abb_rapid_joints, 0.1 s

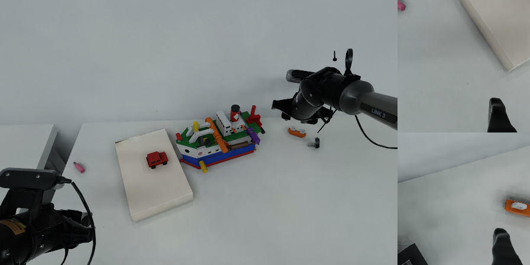R joints 14 126 -100 -20 42 41, 540 -226 103, 49 -12 -86, -28 -96 -3, 36. L joints -4 51 -30 -6 36 6, 224 261 175, 60 -8 -79, -13 -99 0, 33. Camera 37 36 585, 68 1 -73, -1 -100 -3
T_ROB_R: MoveAbsJ [13.7,126.2,-100.2,-20.3,41.9,41.1], vmax, fine, tool0;
T_ROB_R: g_MoveTo 35.9;
T_ROB_L: MoveAbsJ [-4.2,51.5,-30.0,-5.5,35.5,6.0], vmax, fine, tool0;
T_ROB_L: g_MoveTo 33.3;

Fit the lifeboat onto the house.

T_ROB_R: MoveAbsJ [14.0,129.8,-102.0,-25.6,43.4,50.6], vmax, fine, tool0;
T_ROB_R: g_MoveTo 36.2;
T_ROB_L: g_MoveTo 33.9;
